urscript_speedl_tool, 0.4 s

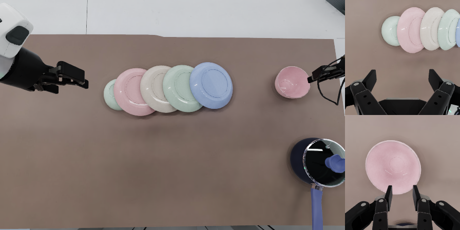R 536 632 240, -14 99 -2, 99 15 9, 38. L -246 463 147, 26 96 1, 96 -26 6, 88. Camera 755, 2 99 17, 100 -2 0

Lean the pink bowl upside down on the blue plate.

speedl(in_tool([0.002, 0.044, 0.025, 0.07, 0.01, 0.04]), a=5) # right
rq_move(144) # right
speedl(in_tool([0.000, 0.000, 0.000, 0.00, 0.00, 0.00]), a=5) # left
rq_move(0) # left
